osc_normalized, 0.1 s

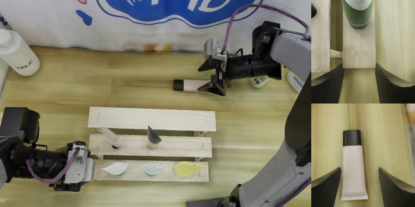R 356 -209 40, 17 81 -55, 98 -19 3, 59. L 137 105 41, -11 -79 -61, -99 13 2, 48. Camera 89 -10 658, 31 -10 -95, -10 -99 7

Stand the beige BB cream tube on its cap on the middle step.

[0.000, 0.005, -0.016, 0.000, 0.000, 0.000, -0.36, 0.000, 0.000, 0.000, 0.000, 0.000, 0.000, 0.17]
